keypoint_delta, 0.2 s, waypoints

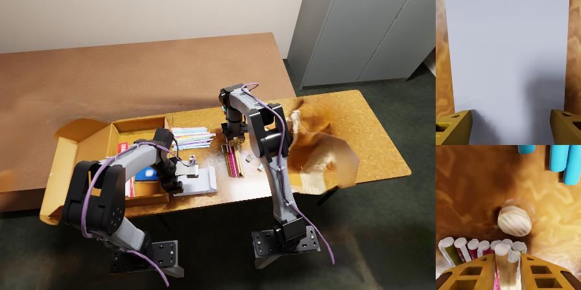R 52 829 533, 3 98 -20, 99 0 13, 16. L -156 812 359, 31 95 1, 9 -2 -100, 60. Camera 854, -2 85 53, 100 2 0

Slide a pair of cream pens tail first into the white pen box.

R501481501506501502496501501 L499504497499501497497499506
